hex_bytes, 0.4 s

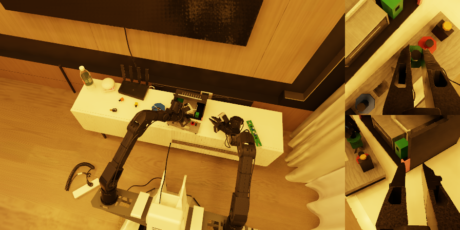R 257 1220 687, -61 32 73, 77 1 64, 15. L 111 1247 702, 66 69 30, 43 -1 -91, 9. Camera 1320, 1 86 51, 100 -1 0

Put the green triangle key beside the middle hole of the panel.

800800800800800800DAD7ED808813800800800FFF
